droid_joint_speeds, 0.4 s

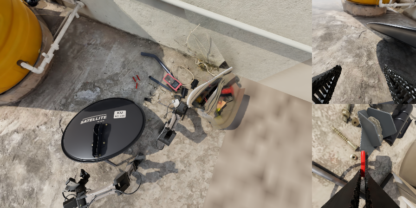R joints -78 64 25 -25 -2 -52, 53 -463 26, 11 -42 -90, -46 -82 33, 10. L joints 63 91 94 -60 50 47, 278 497 297, 83 -4 -55, -2 -100 4, 94. Camera 95 -166 1301, 12 -12 -99, -74 -68 0

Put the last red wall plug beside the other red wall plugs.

[0.63, 0.20, 0.56, -0.41, 0.17, 0.48, 1.00, 0.00, 0.00, 0.00, 0.00, 0.00, 0.00, 0.00]
